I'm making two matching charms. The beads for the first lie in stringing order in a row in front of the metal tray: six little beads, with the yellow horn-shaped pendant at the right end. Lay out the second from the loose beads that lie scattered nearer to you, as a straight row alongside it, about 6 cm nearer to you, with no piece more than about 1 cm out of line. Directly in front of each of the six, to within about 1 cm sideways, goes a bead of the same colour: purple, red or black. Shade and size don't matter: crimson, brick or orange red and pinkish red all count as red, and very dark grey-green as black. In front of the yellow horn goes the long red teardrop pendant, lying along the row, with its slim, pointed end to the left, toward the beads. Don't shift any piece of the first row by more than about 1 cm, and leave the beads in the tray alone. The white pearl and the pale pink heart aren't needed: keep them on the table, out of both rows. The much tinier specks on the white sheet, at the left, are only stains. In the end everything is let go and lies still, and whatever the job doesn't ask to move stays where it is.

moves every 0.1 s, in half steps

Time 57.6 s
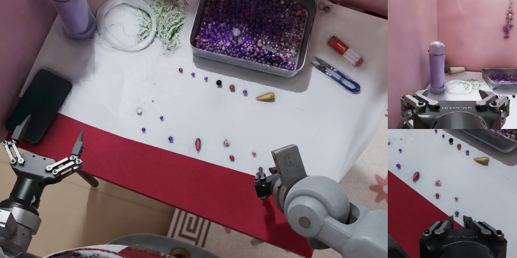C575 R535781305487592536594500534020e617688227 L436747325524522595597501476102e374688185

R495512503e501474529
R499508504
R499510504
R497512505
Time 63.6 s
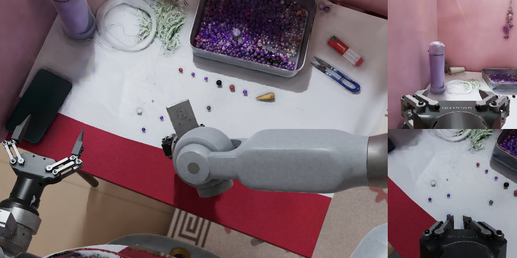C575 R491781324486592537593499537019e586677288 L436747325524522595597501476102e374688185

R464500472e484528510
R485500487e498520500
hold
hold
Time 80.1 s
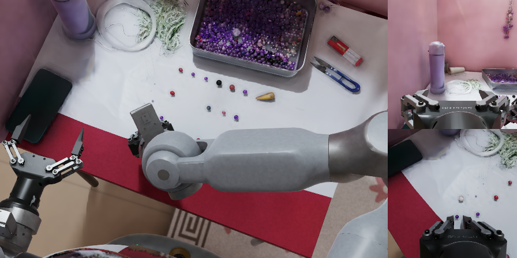C575 R473784329478588542588500547019e576690293 L436747325524522595597501476102e374688185

R497510503500500500487e502534489
R500508498500500500487
R504504499500500498491
R504502499
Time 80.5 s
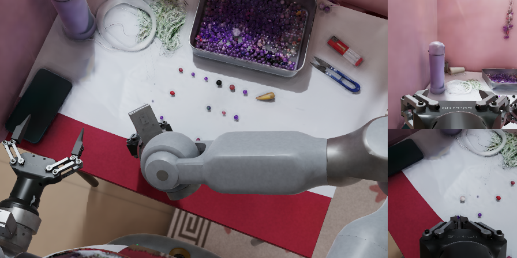C575 R472785329478588542588500547006e577694292 L436747325524522595597501476102e374688185

R502482500e506510492
R502464500e511504493
R498472499500500502506
R500490500
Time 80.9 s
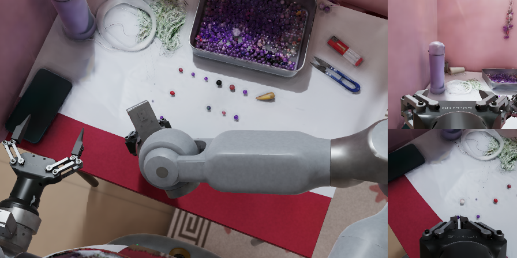C575 R472781329478588542588500547006e578694291 L436747325524522595597501476102e374688185

hold
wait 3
R522498515498502499500
R543494533495506497500
R578494567493512496500
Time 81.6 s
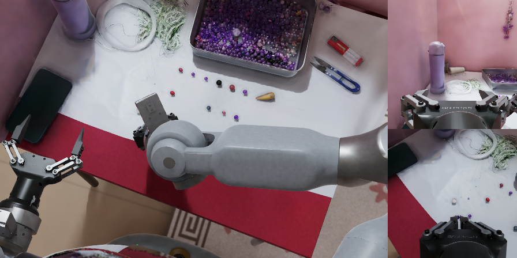C575 R478781332480590539589500545006e581692290 L436747325524522595597501476102e374688185

R596496588493512496500
R590510583495512495500
R569524563495512497500
R534528529496506499500e498474507
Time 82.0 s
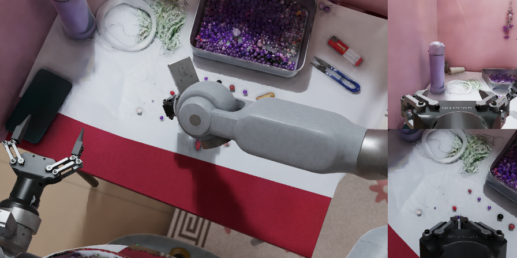C575 R493783346484592537592500539006e586688287 L436747325524522595597501476102e374688185

R517524510e493470512
R505512503501500498514
R498504500500500500513
R498500500500500500509
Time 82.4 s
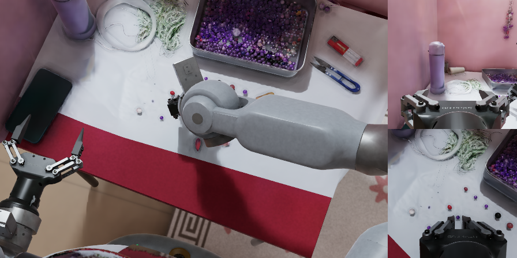C575 R494785346485592537592500539017e585684288 L436747325524522595597501476102e374688185

Re496486507
Re496486507
hold
hold
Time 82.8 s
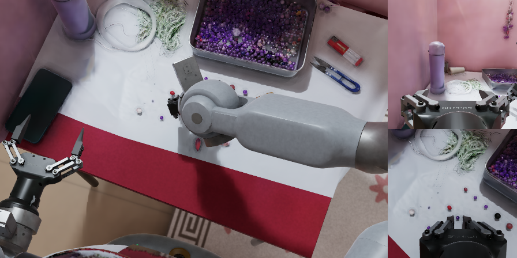C575 R494785346485592537592499539018e585683289 L436747325524522595597501476102e374688185

hold
R502486493
R505470488
R482472469502498501500
R458482453507494502500e490492509
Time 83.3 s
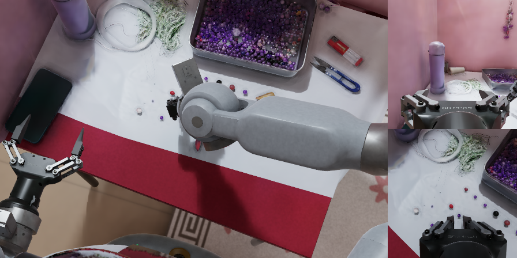C575 R492781343484591538592500539018e585681289 L436747325524522595597501476102e374688185

R439496435505492503500e479506515
R438500433504490501500
R461500460502494501500
R485502481
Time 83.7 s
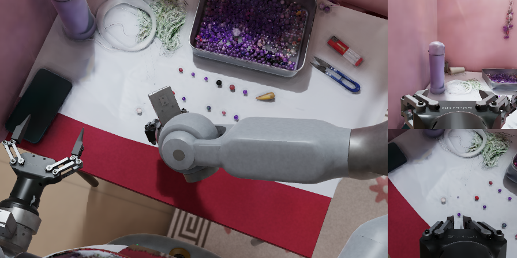C575 R482780333481590539590500543018e582683291 L436747325524522595597501476102e374688185

hold
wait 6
R501514506
R500526510
R498528509
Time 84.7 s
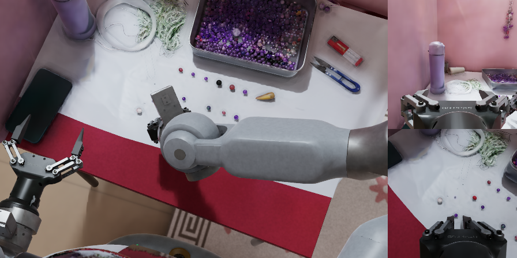C575 R484784335482590540590499543018e582684291 L436747325524522595597501476102e374688185

R495518503
R494510501500500500488
R496506499500500500488e501516496
R496502499500498500492e503516495
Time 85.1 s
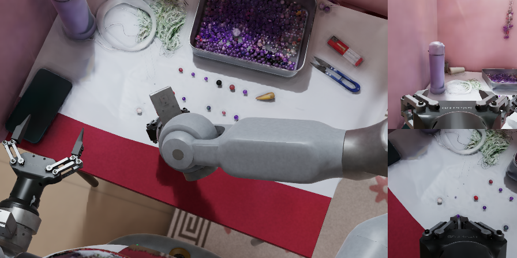C575 R483785335482590540590499543006e581686291 L436747325524522595597501476102e374688185

R495502497
R498482499
R500462498
R499468502500500502505
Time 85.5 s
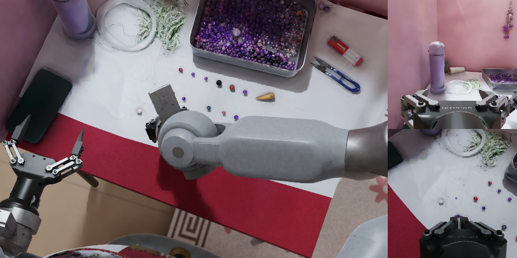C575 R483782335482590540590499543006e581685291 L436747325524522595597501476102e374688185

R499486502
hold
hold
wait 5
R516496508498484499500
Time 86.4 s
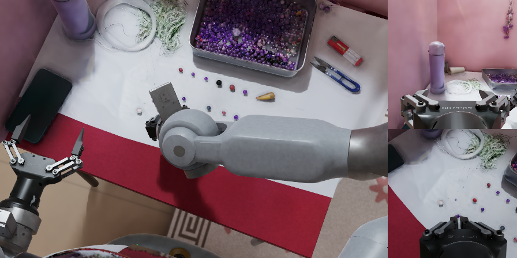C575 R482781335480590538589500545006e583683290 L436747325524522595597501476102e374688185

R535494516497470497500
R576494539499454494500
R593498545497440495500e542408469
R596514546496452493500e517412486
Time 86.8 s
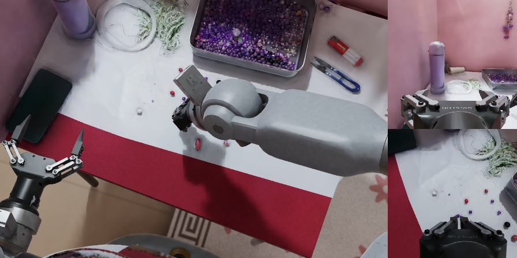C575 R493780339469591527567501574006e590673285 L436747325524522595597501476102e374688185

R578524541498462492500
R547530523499482494500
R515524511e478474518
R499512502500500500514e472464521
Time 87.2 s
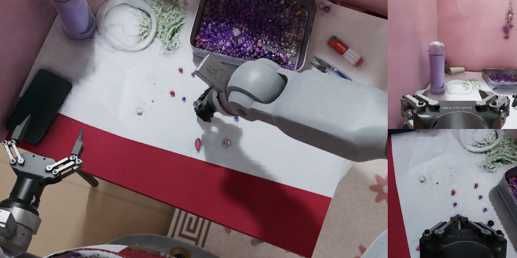C575 R500785343468592522558501581007e589666286 L436747325524522595597501476102e374688185

R505504503501498498512
R504498507501500498509
Re491488506
Re491488506
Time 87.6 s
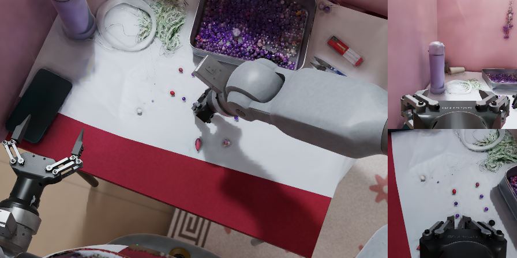C575 R500785343469592522558501582017e586662288 L436747325524522595597501476102e374688185

R503500505
hold
hold
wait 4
R505484497500500500507
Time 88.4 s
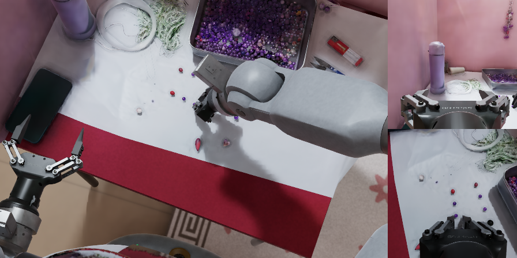C575 R501785343469592522558500582018e586661288 L436747325524522595597501476102e374688185

R511468493502500500507
R507470488500482500506e491446496
R502482483500464500500e477444506
R506496482501440498500
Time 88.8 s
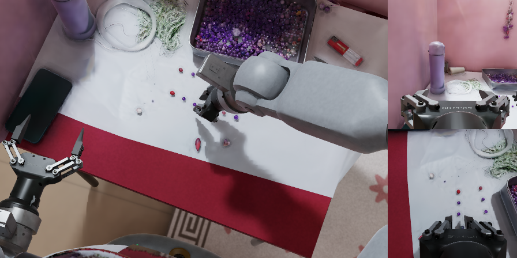C575 R501780340464592516541500591024e584653288 L436747325524522595597501476102e374688185

R506500476500424500500
R507502478500418498500
R508502482500418498500e474510521
R503502481500418498500e479528522
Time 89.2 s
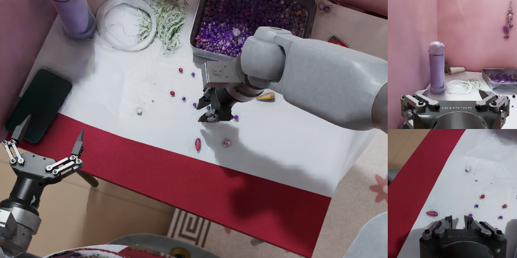C575 R502780334462592493481500598024e577651292 L436747325524522595597501476102e374688185

R499500480500420500500
R494500477500418500500
R497500478500416500500e469538526
R499502478500416500500e477552522
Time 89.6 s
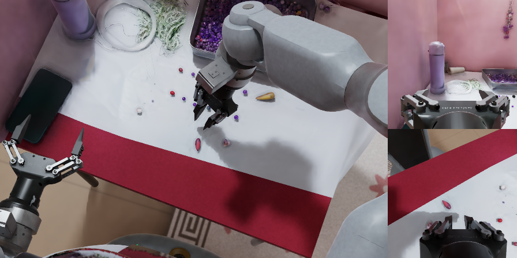C575 R503780329474592472428500569024e570656297 L436747325524522595597501476102e374688185

R492500477499420502500
R492500475500418500500
R494502475500416500500e471550517
R495502479500434500500e492560510
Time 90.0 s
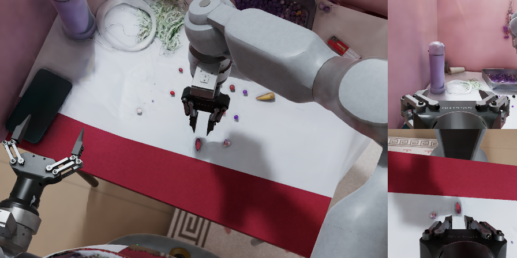C575 R503780324494592462401501517024e563663301 L436747325524522595597501476102e374688185

R486502483499454502500
R496500491500476500500
R495498495500492500500e500512500
R500500498e508512498
